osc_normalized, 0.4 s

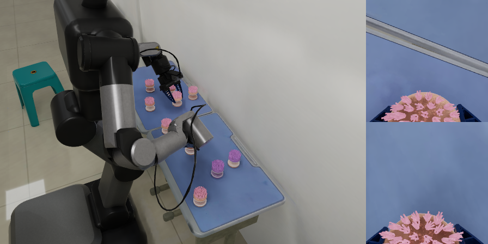R 269 -177 91, 23 53 -82, 92 -39 0, 50. L 358 150 91, 21 -53 -82, -93 -37 0, 50. Camera -149 -959 997, 33 68 -66, 90 -44 0

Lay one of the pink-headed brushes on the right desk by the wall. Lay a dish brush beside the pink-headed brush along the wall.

[0.000, 0.000, 0.000, 0.000, 0.000, 0.000, 0.25, 0.132, -0.476, -0.075, -0.004, 0.009, -0.268, 0.25]
